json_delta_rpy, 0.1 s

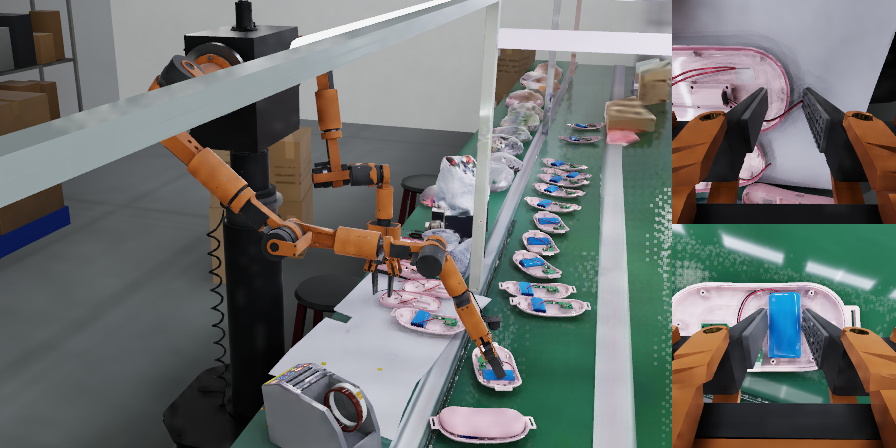R 688 -219 20, 46 12 -88, 27 -96 1, 33. L 343 65 32, 0 -1 -100, -100 7 0, 33. Base. Camera 817 -1741 903, -30 89 -34, 95 32 0

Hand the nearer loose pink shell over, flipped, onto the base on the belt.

{"right": {"position": {"x": 0.9, "y": 0.2, "z": 0.0}, "rotation": {"roll": 0.1, "pitch": -0.1, "yaw": 0.0}, "grip": 0.00}, "left": {"position": {"x": 0.2, "y": -0.4, "z": -1.3}, "grip": 0.48}}
